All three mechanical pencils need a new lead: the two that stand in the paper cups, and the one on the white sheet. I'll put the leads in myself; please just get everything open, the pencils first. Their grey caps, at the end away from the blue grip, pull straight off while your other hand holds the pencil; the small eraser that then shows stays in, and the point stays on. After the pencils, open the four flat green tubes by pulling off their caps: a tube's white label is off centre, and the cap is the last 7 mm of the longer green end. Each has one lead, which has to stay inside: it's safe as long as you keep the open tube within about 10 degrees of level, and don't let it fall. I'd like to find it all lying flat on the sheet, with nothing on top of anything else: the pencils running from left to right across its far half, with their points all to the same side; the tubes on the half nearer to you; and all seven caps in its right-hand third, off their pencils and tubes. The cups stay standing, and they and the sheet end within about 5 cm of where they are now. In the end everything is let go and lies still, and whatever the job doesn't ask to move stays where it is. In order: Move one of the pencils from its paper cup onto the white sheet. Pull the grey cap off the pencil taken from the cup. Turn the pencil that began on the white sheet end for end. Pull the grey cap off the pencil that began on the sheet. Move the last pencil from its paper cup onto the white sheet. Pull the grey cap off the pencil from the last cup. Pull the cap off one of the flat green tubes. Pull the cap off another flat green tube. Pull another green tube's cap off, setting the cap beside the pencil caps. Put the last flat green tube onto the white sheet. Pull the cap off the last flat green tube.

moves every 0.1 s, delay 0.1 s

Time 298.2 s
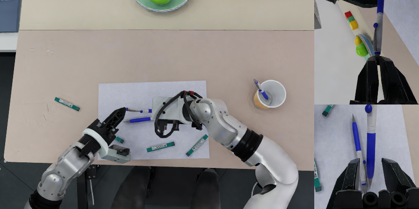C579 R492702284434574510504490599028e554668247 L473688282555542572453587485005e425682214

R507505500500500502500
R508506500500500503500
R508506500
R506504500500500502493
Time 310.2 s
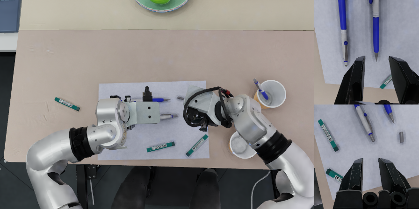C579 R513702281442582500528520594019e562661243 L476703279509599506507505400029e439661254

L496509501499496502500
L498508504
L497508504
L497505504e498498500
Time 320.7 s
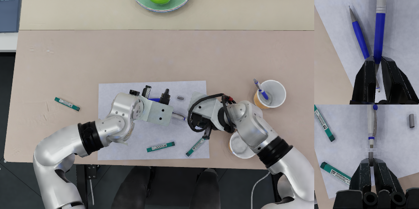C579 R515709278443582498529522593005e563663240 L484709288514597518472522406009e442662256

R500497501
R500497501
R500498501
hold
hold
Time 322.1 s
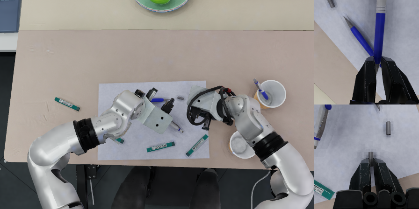C579 R516713287444583509526507596005e561666242 L485705288511598519438521424008e441656256

R500503500 L501495496501523508492
R500502499 L501495496501523508492
R500502499 L501494497502523508492
R500502499 L500494496502523509492
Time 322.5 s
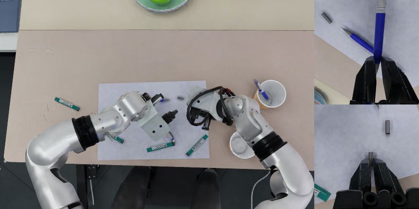C579 R516713287445583509526507596005e561666242 L485702287508598519418517446008e442653257

L500494496501522509492e504484502
L500495496501522509492e505484503
L500496495500521509492
L500498494499521509492
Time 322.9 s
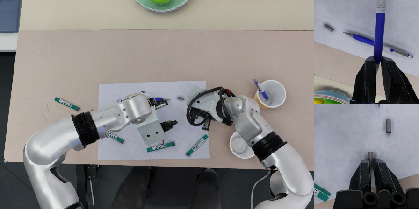C579 R516713287445583509526507596005e561666242 L485699286503598522405510470008e443648258

L501496495500522510492
L502495496501522510492
L503495496501522510492
L503496496501522510492
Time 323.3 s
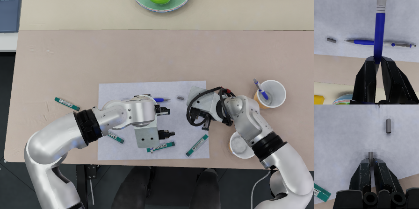C579 R516713287445583509526507596005e560666242 L486696285499597524400500496008e446645259

L504500496500522510492e513488503
L504504496500521511492e514490503
L502509496500521511492
L501512497500520511492
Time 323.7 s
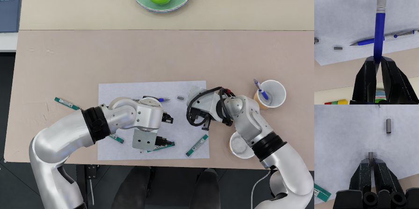C579 R516713287445583509526507596005e560666242 L488696284495596526403489523008e450642260

L500511499501521511492
L500510499501521511492
L499510499500521511492
L499510499500521512492
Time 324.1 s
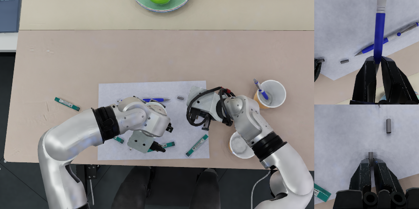C579 R516713287445583509526507596005e560666242 L488699284491595530414477546008e454642261

L499510499500521512492
L498510500500520512492
L498510500500520511492
L498510500500521512492
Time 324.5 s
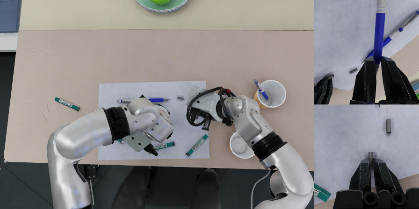C579 R516713287445583509526507596005e560666242 L489702284488593534432468566008e458643261

L497510500500521512492
L497511500500521512492
L496511500499520512492
L497511500499520512492
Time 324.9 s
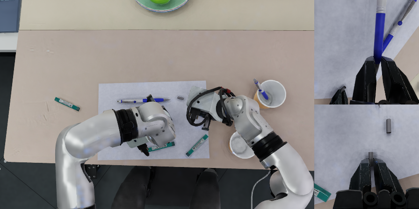C579 R516713287445583509526507596005e560666242 L489705284486592538452461579008e461644261

L497510500499521512492
L497510500499521512492
L498508500499519511492
L498506499499517509492
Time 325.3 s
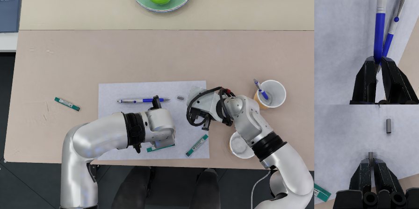C579 R516713287445583509526507596005e560666242 L488708285484590541481456588008e464646262

L498504500499510506492
L498503499499505504492e503496500
L497503499e503496500
L497503499
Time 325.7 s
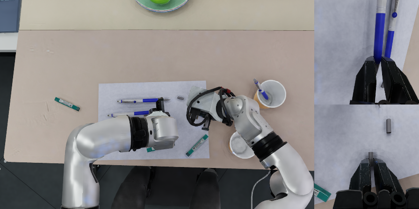C579 R516713287445583509526507596005e560666242 L489708285485589543492456589008e465646261

L497504498
L498503498
L498502498
L499502499
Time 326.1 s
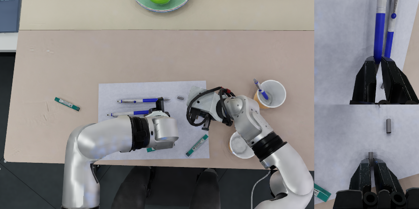C579 R516713287445583509526507596005e560666242 L488708285484589542493456590008e466645261

hold
hold
hold
hold
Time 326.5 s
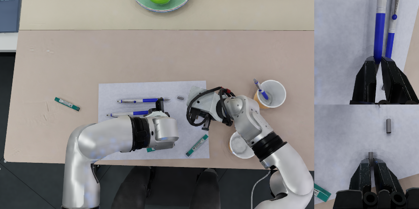C579 R516713287445583509526507596005e560666242 L488709285483589542493456590008e466646261

R500500500500500500511 L500504501501500498492
R500500500500500500511 L499508503
R501491500500500500507 L499508504501501497492
R502483500 L499506506502501498492
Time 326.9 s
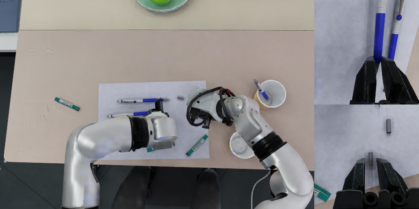C579 R516713287445583509526507596015e561665241 L488711285485590542491457590008e465647261

R512473500502502502523 L500503504
R520467499505504505523 L500502502
R522469499506504505514
R521471499507504507500 L500500502501501500514
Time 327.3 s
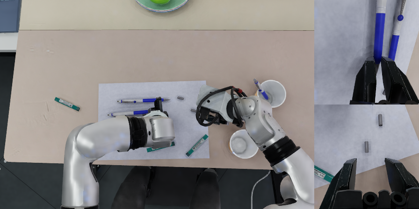C579 R523705286445582514530504595037e566661237 L488712286486589542490456589008e464648262

R524471501509505509500 L500500502501501500511
R526474502509506509500 L500500501501500500508
R526472505510505509500 L500493499
R528473506511505509500 L500487498e501485499
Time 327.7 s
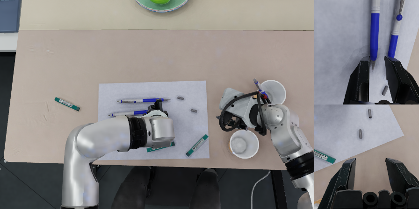C579 R532698285439576525536499593038e571657229 L487712287486589544491454589019e464647261

R530475507510506508500 L502484497e501482499
R530476508510506509500 L494482498499498496505
R533476510511507509500 L486482498497494493505
R534479509510507508500 L485481499498494492500
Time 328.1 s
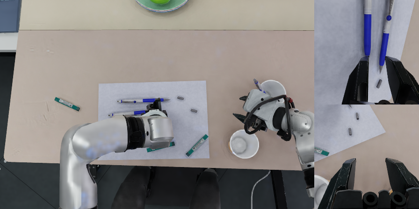C579 R542692286436568535542494590038e573655225 L486706286487589544489455589021e462643261

R535479511511507508500 L488481499498494489500
R538480512511508508500 L485481500497492486500
R535483511509508507500 L486482501498492487500
R526488510508507507500 L486481503499492486500
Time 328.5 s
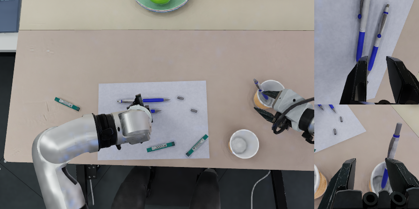C579 R555687289433556549552488585038e573656223 L478700286494592538471462588023e449638258

R518492509507506506500 L485480504499492486500
R513493508507505505500 L486482505500492488500
R506494506505503503500 L492485506500495490500
R501496505503502502500 L494487506500495491500
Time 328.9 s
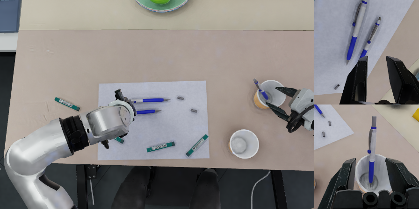C579 R560686291433550555556486582038e573658224 L472696287502593536459468585023e440636254

R498498505 L492487508500495491500
R498499505 L494488507501496492500
R498500503 L495490507501497494500
R499501502 L498491506501497495500
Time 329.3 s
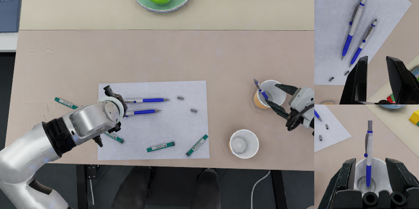C579 R559686293433548557557485581038e573659224 L469693288508594534451474583023e436635251

L499492508501496494500
L499493510501494492500
L499493511501494491500
L500495508501496493500
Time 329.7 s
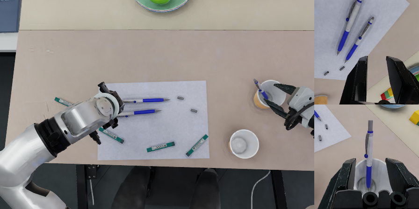C579 R558686293433548557557485581038e572659224 L468691290512593534445478580023e434635250

L501496505501498496500
L502497503
L502498503
L502498502
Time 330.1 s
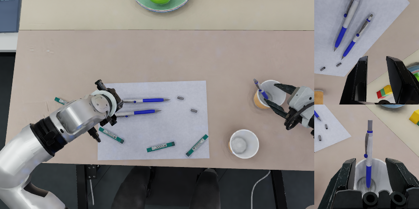C579 R558686293433548557558485580038e572659224 L467691291515593534442480579023e434635250

L502498502
L502498502
L501499501
hold
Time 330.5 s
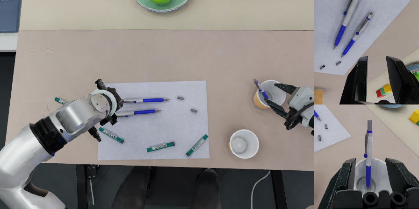C579 R559686293433548557558485580038e573659224 L468690291516592535441480579023e434636250

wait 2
R499500500502503499500
R498501500504507499500
R497502499506509500500
R495499501508509501500
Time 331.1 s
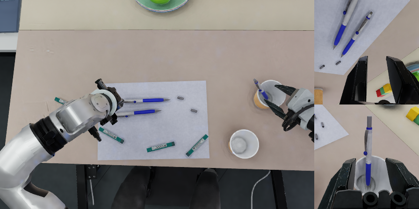C579 R559688292438548562563483576038e573658221 L468690292516592535441480579023e434636250

R495497502509508501500
R496496502508507500500
R496496501507506500500
R497497501506506500500
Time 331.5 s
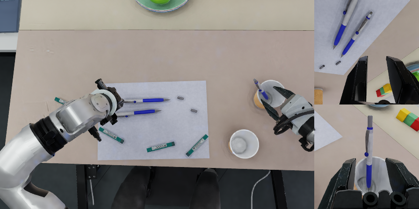C579 R558688292445543571570477568038e574658218 L468690292516592535441480579023e434636250

R494500506504504501500
R491503512503502501500
R490507514 L501500500499497496500
R492513511 L501500500499494491500
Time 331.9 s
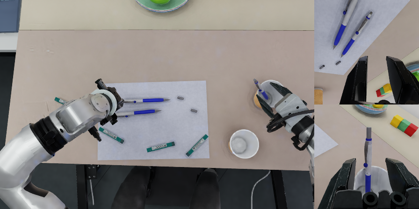C579 R554687296446538575572475565038e574659218 L468691292516592535441480578023e433636249

R496511507 L501499500498490485500
R498508505 L500497500498488483500
R500505502499500498483 L502497501497488481500
R500504501499500499483 L502497501498488481500
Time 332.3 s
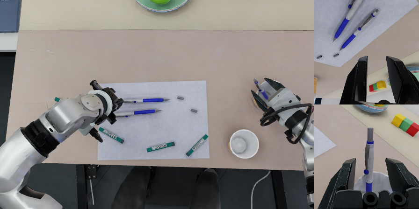C579 R553689298447539575572475564035e573661220 L468691291526590535431492572023e430637247

R500503499499500499469 L502497501498488481500
R500502500500500499477 L503496500498488481500
R500501500500500500490 L504495500498488480500
R500502499500499500492 L504495500498488480500
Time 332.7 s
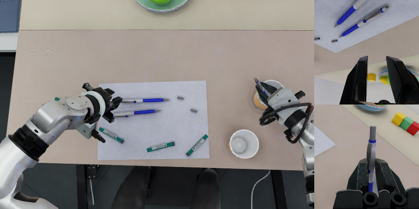C579 R553690298447540575572475564009e573661221 L468691291540584537420512559023e426640243

R497494500500500500492 L503495501498488480500
R495487501500500500492 L504495501498488480500
R490473503 L503495501498489481500
R487463506 L503495500498490482500
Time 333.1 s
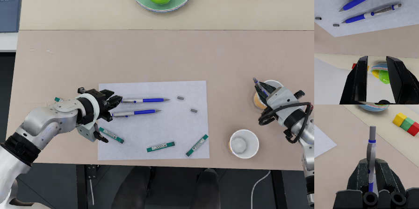C579 R552688298447541574572474565009e573660221 L468691292550576541417529547023e423642240

R487466505 L503495500499492486500
R486466505 L503495500498492486500
R486464505 L503495501498491485500
R487466505 L501496501498492487500
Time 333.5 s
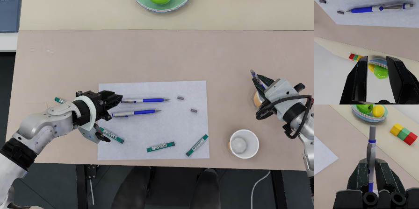C579 R547674301447541574571474565009e574654222 L468691292558568546418546535023e421643237

R478482501498498499492 L501496501499492487500
R468495500496495497492 L501496500499492487500
R460501499495493495492 L501496500498492487500
R461512497493493493492 L501496500498492487500
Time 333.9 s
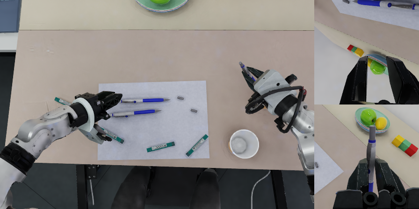C579 R537669302444543571567474569009e573652226 L468690292562560550422557527023e420644235

R462517496492492491492 L500497500498492487500
R462519496492491491492 L499498499498491486500
R476514498495495493492 L500498499499494490500
R477515498495495493492 L500498500499494491500
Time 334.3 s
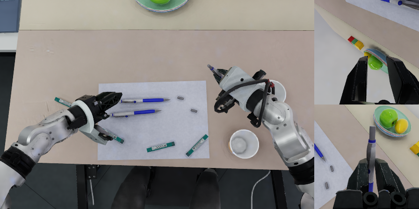C579 R523673301441553561558475578009e569654234 L469690292565553555429568519023e419645234

R472515499494494493492 L500498500498493490500
R462517499493491492492 L498499499497491487500
R477514499495494493492 L498499499498494491500
R479516500495495493492 L499498500498494491500
